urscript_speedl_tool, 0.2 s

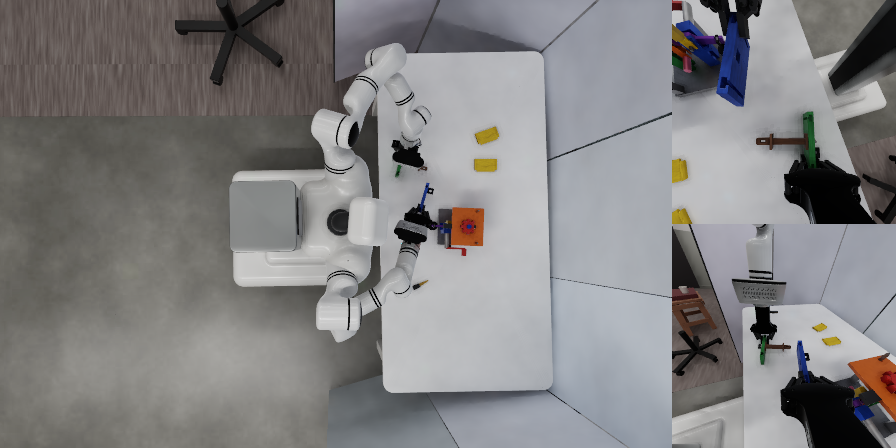R 283 1897 108, 28 63 72, 95 -12 -27, 10. L 236 1985 309, -1 99 -14, -97 2 25, 10. Camera 2007, 0 100 3, 100 0 0

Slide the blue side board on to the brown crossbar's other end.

speedl(in_tool([0.018, 0.036, 0.257, 0.19, -0.14, 0.18]), a=5) # right
rq_move(255) # right
speedl(in_tool([0.000, 0.000, 0.000, 0.00, 0.00, 0.00]), a=5) # left
rq_move(255) # left
